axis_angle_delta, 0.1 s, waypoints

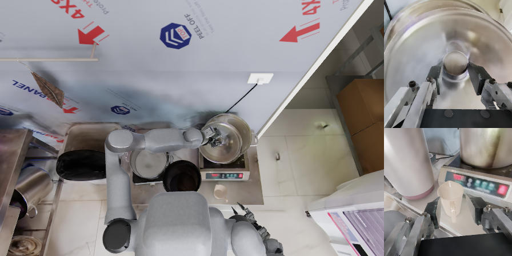R 131 -319 223, 75 50 -44, 55 -83 0, 44. L 500 -221 408, 27 -58 -76, -91 -41 -1, 39. Camera 33 -24 1594, 42 -2 -91, -2 -100 2

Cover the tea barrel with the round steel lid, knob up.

right position: 0.0 0.0 -0.1; rotation: -0.83 0.30 0.47 0.5; gripper: 4.4
left position: -5.9 5.2 0.0; rotation: -0.08 0.50 -0.86 0.8; gripper: 0.0
